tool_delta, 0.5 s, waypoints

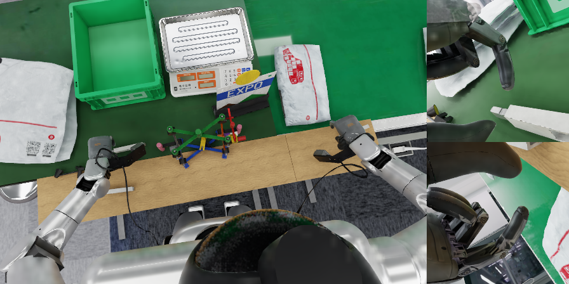R 455 948 250, 41 88 23, -32 -10 94, 32, tips 68 135 109, 68 147 132, 26 100 80, 23 99 84, 8 124 87. L -369 962 185, -15 98 12, 25 15 -96, 30, tips 41 -131 114, 23 -140 147, -11 -109 87, -17 -111 85, -26 -133 88. Camera 1008, 0 98 22, 100 0 0

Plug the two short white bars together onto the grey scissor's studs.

R457483532507496492498t500500500i500499500r500500500 L500500500500500499498i500501500m500500500
